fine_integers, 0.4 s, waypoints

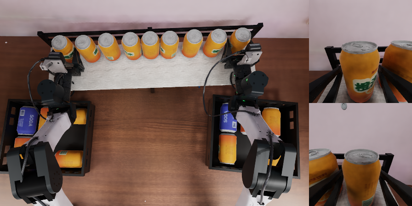R 658 -291 172, 100 8 3, 8 -100 1, 75. L 623 334 165, 100 0 1, 0 -100 1, 75. Camera 297 -4 849, 19 2 -98, 1 -100 -1
65784,-29088,17154,-21457,-955,-22210,7512,62320,33425,16490,22087,57,22290,7515

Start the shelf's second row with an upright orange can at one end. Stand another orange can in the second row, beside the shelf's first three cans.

64250,-29353,16772,-21752,-978,-21936,7383,54637,33857,17677,22547,-541,21936,7450
